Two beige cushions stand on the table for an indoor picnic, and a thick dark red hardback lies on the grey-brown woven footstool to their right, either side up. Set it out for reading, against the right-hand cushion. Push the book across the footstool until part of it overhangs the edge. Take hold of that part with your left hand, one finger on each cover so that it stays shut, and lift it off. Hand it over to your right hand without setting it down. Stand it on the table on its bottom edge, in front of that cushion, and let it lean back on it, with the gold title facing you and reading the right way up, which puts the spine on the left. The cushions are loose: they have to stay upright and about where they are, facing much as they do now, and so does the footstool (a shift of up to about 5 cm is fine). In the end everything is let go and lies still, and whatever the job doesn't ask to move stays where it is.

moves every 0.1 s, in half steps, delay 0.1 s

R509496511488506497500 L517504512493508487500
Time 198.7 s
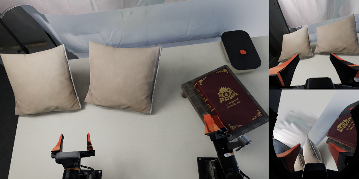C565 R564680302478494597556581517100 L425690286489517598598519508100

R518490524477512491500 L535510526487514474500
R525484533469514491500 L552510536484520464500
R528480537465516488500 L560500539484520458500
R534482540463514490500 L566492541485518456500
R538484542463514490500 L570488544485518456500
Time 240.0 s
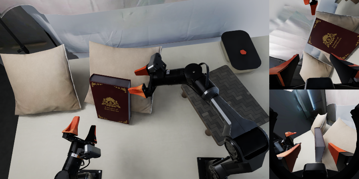C565 R488660332407536508521533592099 L439679297515506599536592489100

R519498492
R519498492
R517498494
R513502495
R508504497
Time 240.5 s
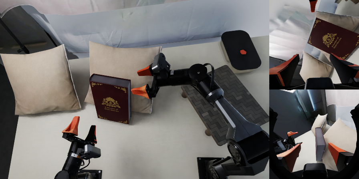C565 R491658331407535508521533592099 L439679297515506599536592489100

R506506499
R506506501
R506506501
R504506500
R504506500
R502504500
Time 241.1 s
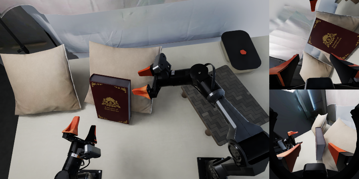C565 R491658330407536508520533592099 L439679297515506599536592489100

hold
hold
hold
hold
hold
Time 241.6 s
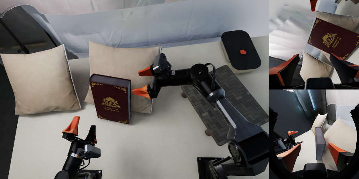C565 R492658330407536508520533592099 L439679297515506599536592489100

hold
hold
hold
hold
hold
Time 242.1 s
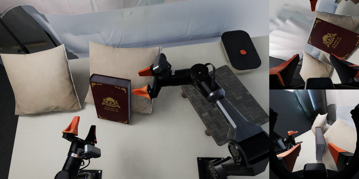C565 R492658330407536508520533592099 L439679297515506599536592489100

hold
hold
hold
hold
hold
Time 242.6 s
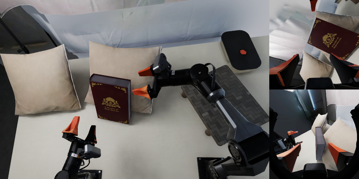C565 R492658330407536508520533592099 L439679297515506599536592489100

done
